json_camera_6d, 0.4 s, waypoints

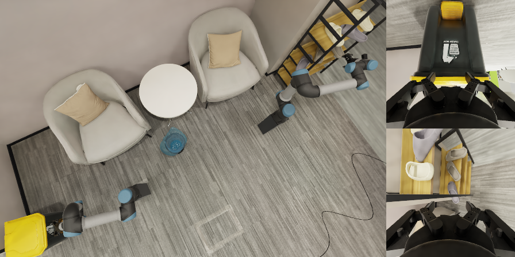R 1324 -590 1744, -6 -40 91, 42 82 39, 85. L -1336 953 1874, -87 35 34, 28 93 -23, 81. Camera 1869, 0 -25 -97
{"right": {"position": [1.324, -0.590, 1.744], "rotation": [0.904, -0.409, -0.122, 0.422, 0.818, 0.390], "gripper": 0.085}, "left": {"position": [-1.336, 0.953, 1.874], "rotation": [0.397, 0.109, 0.911, 0.283, 0.930, -0.235], "gripper": 0.081}}

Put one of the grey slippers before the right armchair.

{"right": {"position": [1.439, -0.493, 1.701], "rotation": [0.929, -0.236, -0.286, 0.346, 0.828, 0.441], "gripper": 0.085}, "left": {"position": [-1.335, 0.953, 1.874], "rotation": [0.397, 0.109, 0.911, 0.283, 0.930, -0.235], "gripper": 0.081}}
